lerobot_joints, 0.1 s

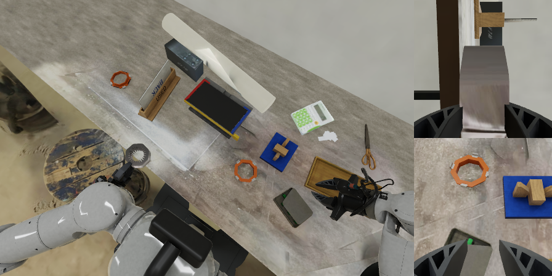R joints 21 -16 -12 -89 39 18 88, 401 -272 206, 1 58 -82, 100 -2 0, 29. L joints 0 56 81 -110 -126 -4 -68, 119 360 21, 100 3 -1, 1 1 100, 37. Camera 119 -26 954, 28 20 -94, 57 -82 0
{"right_j1.pos": 21.1, "right_j2.pos": -16.0, "right_j3.pos": -12.1, "right_j4.pos": -88.7, "right_j5.pos": 39.5, "right_j6.pos": 17.8, "right_j7.pos": 88.0, "right_grip.pos": 32, "left_j1.pos": -0.3, "left_j2.pos": 56.5, "left_j3.pos": 81.4, "left_j4.pos": -110.5, "left_j5.pos": -125.8, "left_j6.pos": -4.5, "left_j7.pos": -68.2, "left_grip.pos": 42}

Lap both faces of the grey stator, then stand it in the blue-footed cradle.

{"right_j1.pos": 21.1, "right_j2.pos": -16.0, "right_j3.pos": -12.1, "right_j4.pos": -88.7, "right_j5.pos": 39.5, "right_j6.pos": 17.8, "right_j7.pos": 88.0, "right_grip.pos": 33, "left_j1.pos": 7.1, "left_j2.pos": 56.8, "left_j3.pos": 77.0, "left_j4.pos": -116.7, "left_j5.pos": -126.6, "left_j6.pos": -4.5, "left_j7.pos": -68.8, "left_grip.pos": 0}
